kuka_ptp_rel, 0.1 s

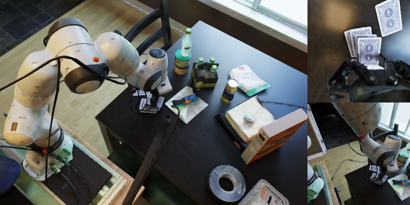R joints -55 29 29 -130 -33 153 72, 484 -200 41, 1 1 -100, 94 34 1, 59. Camera -122 -636 1171, 44 33 -84, 60 -80 0

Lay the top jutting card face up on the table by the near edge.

PTP_REL {A1 0.04, A2 -0.04, A3 -0.05, A4 -0.01, A5 0.05, A6 0.01, A7 -0.04}
GRIP(56.7)
